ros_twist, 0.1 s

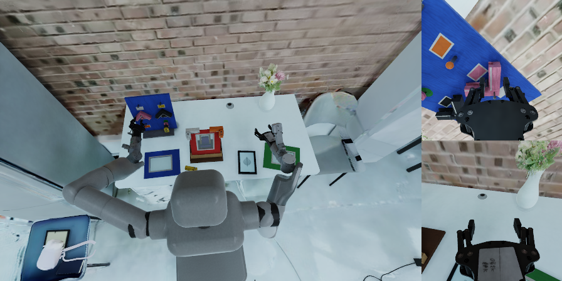R 465 -343 220, 94 21 -28, 22 -98 1, 70. L 611 359 164, 99 4 -14, 6 71 70, 34. Camera -121 -28 1220, 47 -2 -88, -7 -100 -1

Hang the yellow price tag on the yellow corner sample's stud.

right_twist: {linear: {x: 0.000, y: 0.000, z: 0.000}, angular: {x: 0.00, y: 0.00, z: 0.00}}
right_gripper: {position: 0.070}
left_twist: {linear: {x: -0.035, y: -0.008, z: -0.020}, angular: {x: -0.58, y: 0.19, z: 0.08}}
left_gripper: {position: 0.035}
